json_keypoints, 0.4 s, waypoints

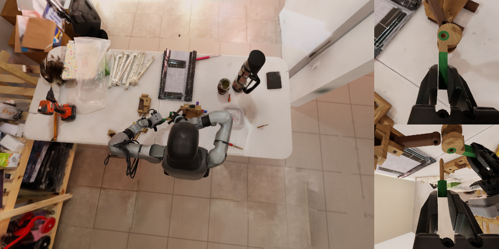R 237 114 167, 54 56 -63, -73 69 -1, 13. L 210 177 72, 39 -60 -70, -85 -52 -3, 11. Camera -8 -13 1044, 21 3 -98, 12 -99 -1
{"right": {"points": [172.7, 46.6, 242.5, 249.2, 102.6, 167.1, 225.1, 125.4, 166.9]}, "left": {"points": [163.8, 248.8, 156.4, 197.2, 169.2, 71.7, 223.6, 185.3, 72.6]}}

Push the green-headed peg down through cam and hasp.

{"right": {"points": [172.6, 46.8, 242.6, 244.3, 107.2, 167.0, 229.8, 120.9, 166.9]}, "left": {"points": [156.1, 248.6, 158.5, 194.6, 172.8, 73.2, 211.7, 183.1, 74.2]}}
